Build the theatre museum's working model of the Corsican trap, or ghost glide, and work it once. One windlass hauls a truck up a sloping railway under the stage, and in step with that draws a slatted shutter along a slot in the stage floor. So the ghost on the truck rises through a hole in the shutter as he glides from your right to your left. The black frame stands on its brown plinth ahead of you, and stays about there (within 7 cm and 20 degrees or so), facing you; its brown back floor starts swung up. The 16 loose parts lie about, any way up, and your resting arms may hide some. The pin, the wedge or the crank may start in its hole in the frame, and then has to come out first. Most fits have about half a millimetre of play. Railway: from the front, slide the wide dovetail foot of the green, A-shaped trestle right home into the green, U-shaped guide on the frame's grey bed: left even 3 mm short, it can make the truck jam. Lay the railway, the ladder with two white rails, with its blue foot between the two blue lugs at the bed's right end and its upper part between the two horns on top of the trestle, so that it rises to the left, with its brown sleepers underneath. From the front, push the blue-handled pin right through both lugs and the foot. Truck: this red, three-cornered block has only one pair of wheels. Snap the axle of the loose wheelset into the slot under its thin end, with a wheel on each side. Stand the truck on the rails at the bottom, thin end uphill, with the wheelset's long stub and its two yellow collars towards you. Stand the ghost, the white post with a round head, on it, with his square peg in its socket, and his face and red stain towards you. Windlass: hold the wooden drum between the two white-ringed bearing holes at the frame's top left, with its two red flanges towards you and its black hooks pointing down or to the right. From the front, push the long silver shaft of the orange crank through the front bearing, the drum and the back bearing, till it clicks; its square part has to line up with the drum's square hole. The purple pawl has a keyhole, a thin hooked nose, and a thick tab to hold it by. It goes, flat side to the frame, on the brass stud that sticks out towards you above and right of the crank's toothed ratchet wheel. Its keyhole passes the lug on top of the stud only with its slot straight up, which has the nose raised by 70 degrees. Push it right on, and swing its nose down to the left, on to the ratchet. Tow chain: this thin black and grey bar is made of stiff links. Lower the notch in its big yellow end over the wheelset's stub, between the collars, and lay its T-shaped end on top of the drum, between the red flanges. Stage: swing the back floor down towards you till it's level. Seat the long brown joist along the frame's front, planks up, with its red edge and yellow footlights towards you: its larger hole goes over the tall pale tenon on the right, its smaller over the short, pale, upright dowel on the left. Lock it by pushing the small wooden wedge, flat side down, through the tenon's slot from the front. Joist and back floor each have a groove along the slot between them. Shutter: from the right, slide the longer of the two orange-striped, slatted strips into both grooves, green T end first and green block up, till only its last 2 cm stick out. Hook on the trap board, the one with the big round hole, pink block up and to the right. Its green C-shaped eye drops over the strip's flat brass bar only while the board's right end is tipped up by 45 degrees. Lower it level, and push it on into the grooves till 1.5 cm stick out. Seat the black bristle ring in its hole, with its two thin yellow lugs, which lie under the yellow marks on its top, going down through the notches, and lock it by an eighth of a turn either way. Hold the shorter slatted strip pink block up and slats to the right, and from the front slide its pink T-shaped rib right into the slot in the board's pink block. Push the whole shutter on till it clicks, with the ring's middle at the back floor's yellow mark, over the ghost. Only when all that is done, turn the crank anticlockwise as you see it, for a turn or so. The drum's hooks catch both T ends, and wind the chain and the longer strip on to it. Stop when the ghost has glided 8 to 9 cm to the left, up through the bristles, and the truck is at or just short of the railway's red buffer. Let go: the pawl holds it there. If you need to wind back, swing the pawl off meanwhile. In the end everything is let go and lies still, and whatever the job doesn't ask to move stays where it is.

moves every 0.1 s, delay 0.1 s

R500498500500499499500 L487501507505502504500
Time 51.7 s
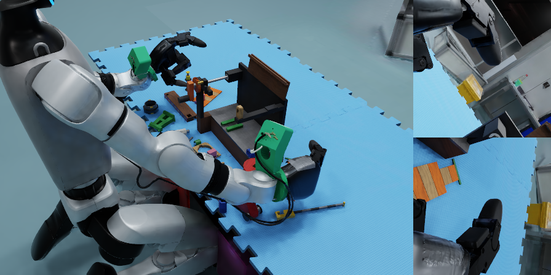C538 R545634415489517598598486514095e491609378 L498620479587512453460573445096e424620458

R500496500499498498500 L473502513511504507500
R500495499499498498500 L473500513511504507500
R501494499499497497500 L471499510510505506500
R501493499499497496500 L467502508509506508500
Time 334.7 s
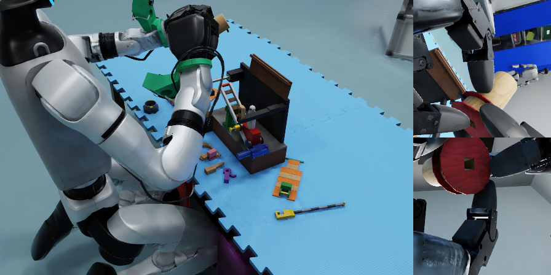C538 R502591451542528586448430549048e489611373 L501588458532486406421550465025e427607474

L502501498501500501477
L501501499501500501477
L501501499501500501485
L501501499501500501487
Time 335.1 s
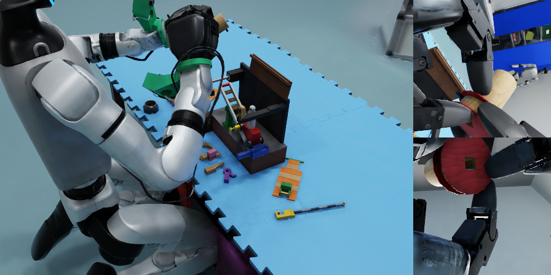C538 R502591451542528586448429549047e489611373 L501588457533486406421550465017e427607474

L501501499501500501487
L501501499501500500487
hold
hold
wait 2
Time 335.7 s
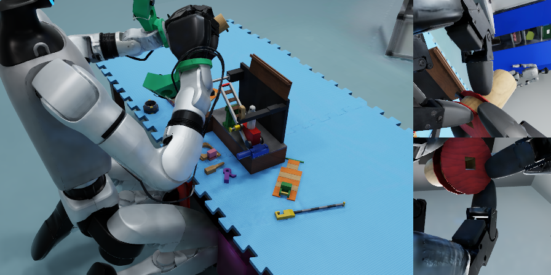C538 R502591451543528586448430549047e489611373 L502588457533487406421550465017e427607474

R499500501500500500517
R499500501500499500517
R499500501500500500514
R499500500500500501509
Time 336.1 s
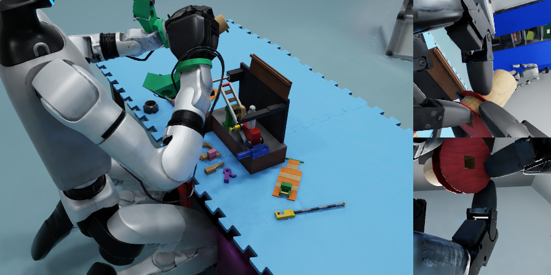C538 R502591451542528586448430549051e489611373 L502588457533487406421550466017e427607474

R500500500499500501506
R500500500499500500505
R500500500500500500505
hold
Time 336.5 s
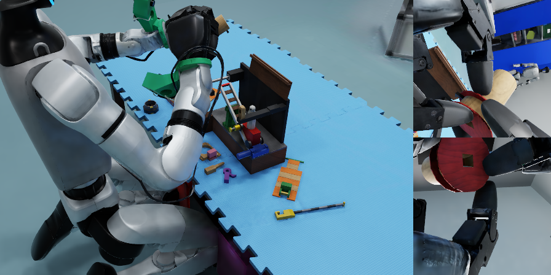C538 R501591451542529586448430549054e489611372 L502588457533487406421550466017e427607474

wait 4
R498499495
R496497490
R494496487
R495493486
R497495491 L501504507499498503490
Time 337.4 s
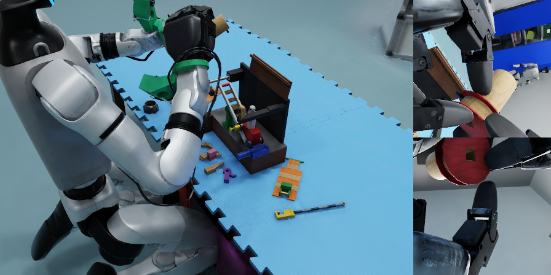C538 R500591448542529586448430549054e488611370 L502588457533487406421550466017e427607474

R499497495 L502508515499496505490
R501499498 L502518524496494509490
R502500499 L502526530494492511490
R502500499 L501522525495494509490
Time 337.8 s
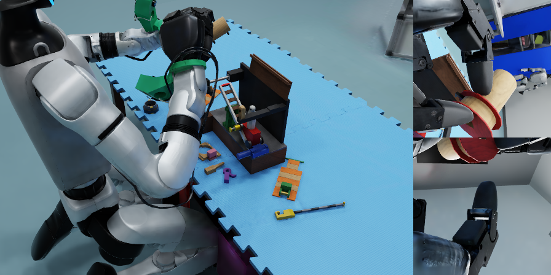C538 R499589447542528586448430548054e488611369 L502593463539487409419543459017e426607474

R502500499 L500524524494494510490
L499527525492493512490
L499525523492494511490
L497526522491494511490
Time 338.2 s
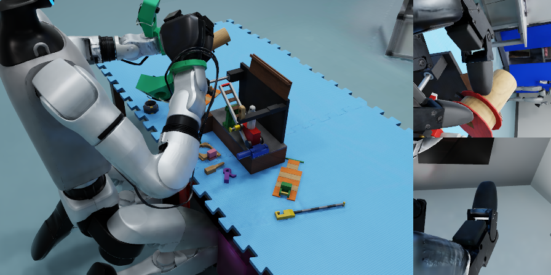C538 R499589446542528586448430549054e488611369 L502602471547486413418529451017e425608473

L495528521490494511490
L495524517491495509490
L496521514492496508490
L496520511492497507490
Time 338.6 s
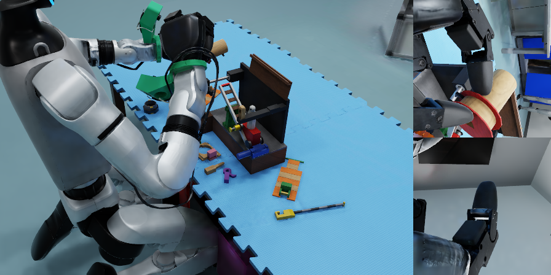C538 R499589446542528586448430549054e488611369 L501610477554484417419515444017e423609473

L495519510492497507490
L495517507493498506490
L496514505494498505490
L497512504495498504490
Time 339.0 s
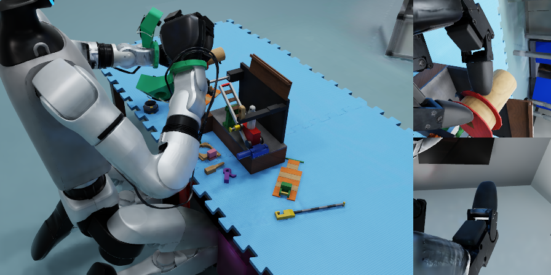C538 R499589446542528586448430549054e488611369 L500615479557481420420506441017e423609472

L498510503495499504490
L498510503495499504490
L498510502495499503490
L498510501496499503490
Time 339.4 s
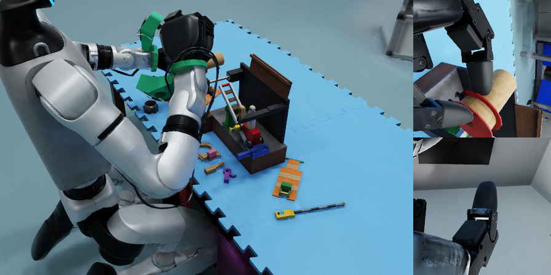C538 R499589446542528586448430549054e488611369 L499619480560479422421499439017e423610472

L498508500497500502490
L498505500
L499503500
L499502500
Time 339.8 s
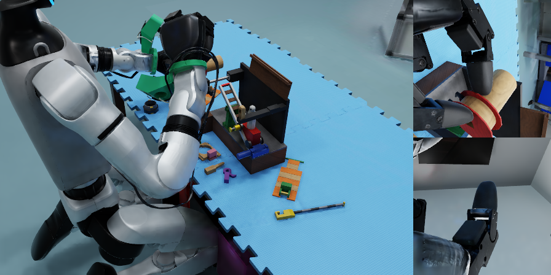C538 R499589446542528586448430549054e488611369 L499620481560479423421496439017e423610471

L499502500
hold
hold
hold
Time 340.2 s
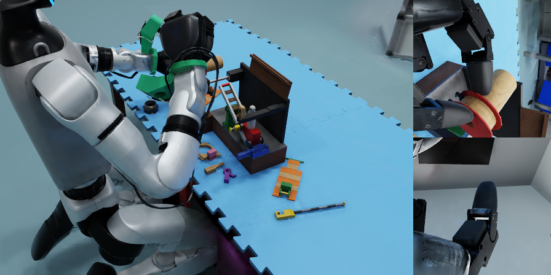C538 R499589446542528586448430549054e488611369 L499620481560478423421496439017e423610471

hold
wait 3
R504508509493500504473
R509515517486500509473
R510522523480499512480
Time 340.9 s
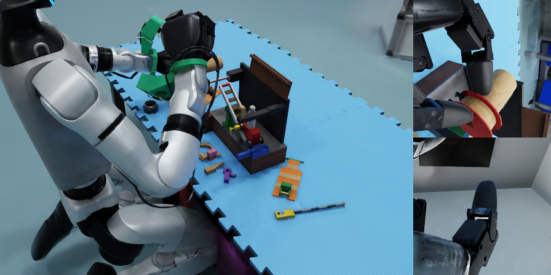C538 R500590448542532585450430551046e489610370 L499621481560478423421496439017e423610471

R508525522478498512490
R506525521478498512500
R504524519478498511500
R502523517478498511500
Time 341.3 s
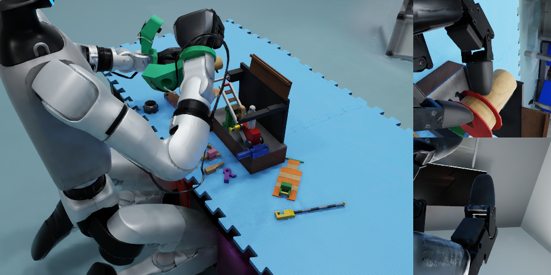C538 R503598455534560573460440569032e493606377 L499621481560478423421496439017e423610471

R501522516477497510500
R499520514477497509500
R498519512477496508500
R497517509477496508500
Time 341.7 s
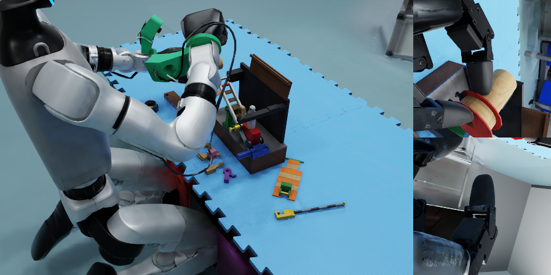C538 R503604460524580555463455582032e496601384 L499621481560478423421496439017e423610471

R496516508477496507500
R495514506478496506500
R494512504479496505500
R494509502481496504500
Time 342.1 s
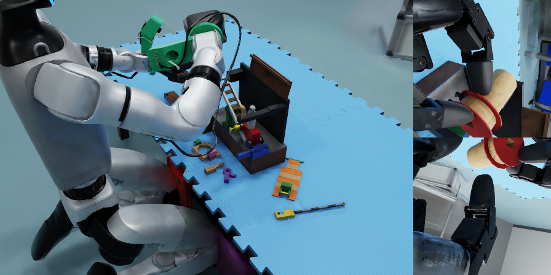C538 R502608462516592535463473589032e497596390 L499621481560478423421496439017e423610471

R494507501482496504500
R494505499484497503500
R495504499485497502500
R495503498486497501500
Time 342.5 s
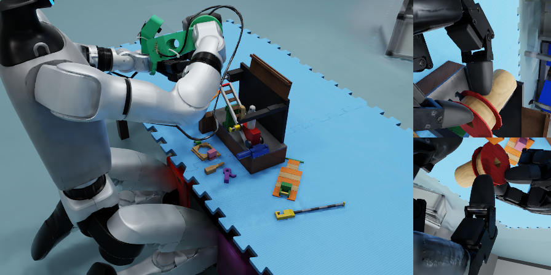C538 R500611462510599514460491591032e496591396 L499621481560478423421496439017e423610471

R494502498486496501500
R495501498487497501500
R495500498487497501500
R496500497489498500500
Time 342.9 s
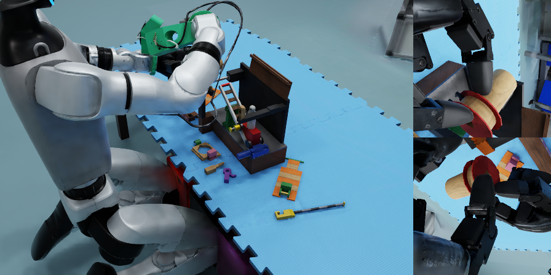C538 R498611461508600498456505590032e496588400 L499621481560478423421496439017e423610471

R496500497490498500500
R497499497491498500500
R497498498492497500500
R498498499495498499500
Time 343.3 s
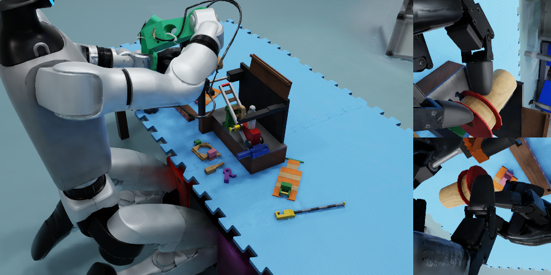C538 R497612460508599488455514588032e495586403 L499621481560478423421496439017e423610471

R499498500
R500497501
R499497501
R500497501
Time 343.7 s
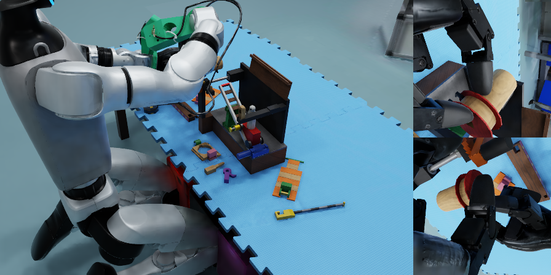C538 R496612460508599485454517587032e494585404 L499621481560478423421496439017e423610471

R500498501
R500498501
hold
hold
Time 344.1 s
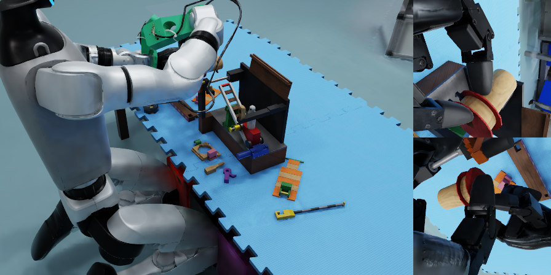C538 R496611460509598485454517587032e494585404 L499621481560478423421496439017e423610471

hold
R499502501497500499500
R498504503495500498500
R499506503493501497500
R500507502492501496500
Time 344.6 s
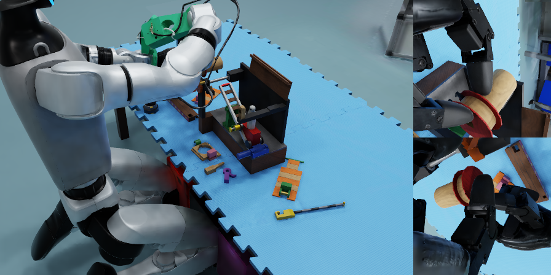C538 R495612461510598481454521586032e493584406 L499621481560478423421496439017e423610471

R502509499494501496500
R504511497497501497500
R504510497
R504509497
